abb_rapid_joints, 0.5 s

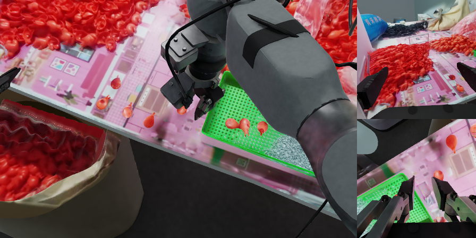R joints -134 -78 89 70 32 17 -77, 494 -13 71, -16 4 -99, 43 90 -3, 29. L joints 98 -64 -70 -135 -40 32 25, 420 320 179, 93 -27 -26, -27 -96 3, 100. Camera 155 -135 959, 33 15 -93, 41 -91 0
T_ROB_R: MoveAbsJ [-134.2,-77.5,88.6,70.2,31.7,17.0,-76.5], vmax, fine, tool0;
T_ROB_R: g_MoveTo 29.0;
T_ROB_L: MoveAbsJ [98.1,-64.0,-70.0,-134.8,-39.6,32.5,25.2], vmax, fine, tool0;
T_ROB_L: g_MoveTo 100.4;

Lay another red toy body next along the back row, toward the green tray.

T_ROB_R: MoveAbsJ [-128.4,-75.1,82.4,78.4,33.6,-3.6,-70.5], vmax, fine, tool0;
T_ROB_R: g_MoveTo 29.9;
